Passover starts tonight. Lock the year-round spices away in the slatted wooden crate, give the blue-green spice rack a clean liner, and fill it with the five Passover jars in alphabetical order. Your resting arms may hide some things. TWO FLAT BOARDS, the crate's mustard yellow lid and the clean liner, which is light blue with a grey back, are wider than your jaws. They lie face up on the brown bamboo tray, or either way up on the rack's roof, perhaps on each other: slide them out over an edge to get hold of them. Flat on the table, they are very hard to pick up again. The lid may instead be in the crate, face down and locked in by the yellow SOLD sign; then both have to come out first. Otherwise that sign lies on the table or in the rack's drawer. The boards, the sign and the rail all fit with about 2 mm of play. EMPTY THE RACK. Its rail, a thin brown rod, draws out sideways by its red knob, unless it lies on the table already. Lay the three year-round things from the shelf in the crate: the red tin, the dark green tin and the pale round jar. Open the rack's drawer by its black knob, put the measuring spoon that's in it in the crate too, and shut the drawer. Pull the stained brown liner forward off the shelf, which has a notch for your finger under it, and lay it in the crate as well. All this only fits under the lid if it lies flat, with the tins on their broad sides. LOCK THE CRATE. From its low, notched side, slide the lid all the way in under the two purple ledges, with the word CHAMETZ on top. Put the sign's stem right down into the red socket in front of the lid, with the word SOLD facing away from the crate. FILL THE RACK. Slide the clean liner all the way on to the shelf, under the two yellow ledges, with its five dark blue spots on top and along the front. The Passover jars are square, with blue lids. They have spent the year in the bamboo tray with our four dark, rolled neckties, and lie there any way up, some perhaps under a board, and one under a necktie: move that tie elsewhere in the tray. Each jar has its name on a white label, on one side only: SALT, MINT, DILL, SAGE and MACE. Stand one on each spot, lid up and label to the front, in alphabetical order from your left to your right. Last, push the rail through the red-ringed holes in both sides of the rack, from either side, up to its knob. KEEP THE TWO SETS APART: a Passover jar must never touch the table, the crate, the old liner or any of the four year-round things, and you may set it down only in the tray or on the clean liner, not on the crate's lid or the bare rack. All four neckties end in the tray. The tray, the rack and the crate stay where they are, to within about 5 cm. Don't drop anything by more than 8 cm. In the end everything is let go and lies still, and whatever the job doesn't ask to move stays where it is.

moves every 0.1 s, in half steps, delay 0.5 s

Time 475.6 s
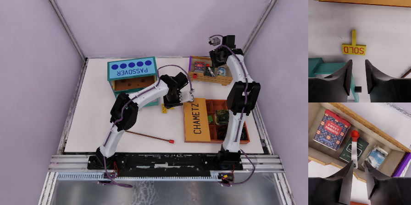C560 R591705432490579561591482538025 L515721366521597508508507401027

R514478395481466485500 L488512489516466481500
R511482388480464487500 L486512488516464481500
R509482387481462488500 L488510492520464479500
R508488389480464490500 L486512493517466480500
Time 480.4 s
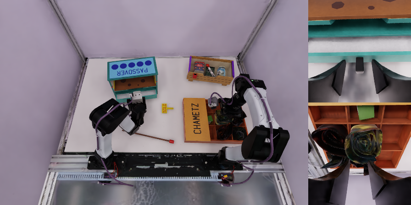C560 R593704346478598499502501600039 L468728387485520597599500515054

L497512528
L495512527
L496512525505500498500
L495514518
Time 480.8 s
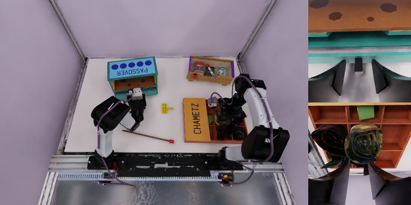C560 R593704346478598499502501600039 L468727391485518597599501515054

L495516513
L495516509
L495516509
L495516509
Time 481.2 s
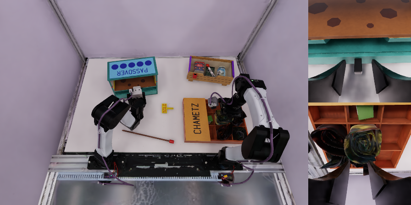C560 R593704346478598500502501600039 L468726394486517597599500514054

L495516509
L496516507
L495512506
L493510505
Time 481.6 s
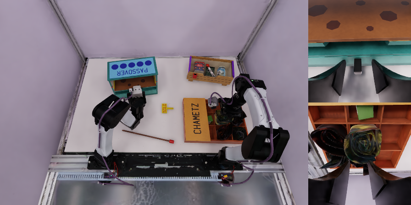C560 R593704346478598500502501600039 L468726395486516598599500514054

L493510505
R501504494505500498495 L497504489497500501500
R501506489511500497495 L499496475496500500500
R500512478521500495500 L502486449491500500500
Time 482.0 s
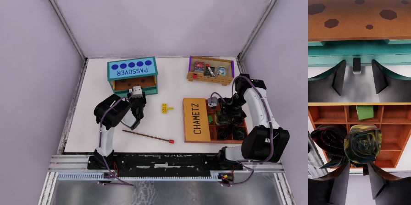C560 R593704346479598500502501600039 L468727395486515598599499514053

R502516470526500493500 L505476421489500499500
R503522468533500492500 L503452420488500498500
R505522473536502492500 L498438434485498499500
R507522479536502492500 L487442451481494502500
R507524490531502493500 L479448458475494505500
